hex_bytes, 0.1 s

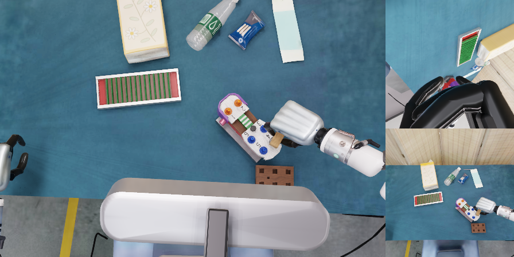R 218 961 159, -32 87 -38, -78 -1 63, 21, tips -22 103 110, -42 121 137, -43 79 92, -54 79 74, -68 84 61. L -414 931 125, 62 67 40, -6 -47 88, 17, tips 29 97 114, 53 115 133, 49 78 87, 63 78 74, 72 83 55. Camera 1117, 0 98 19, 100 0 0

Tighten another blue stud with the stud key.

80080080079F7FB8A0FFF800800800800800800800800800800800800800800800800800800800800800D16800800800800800800800800800800800800800800800
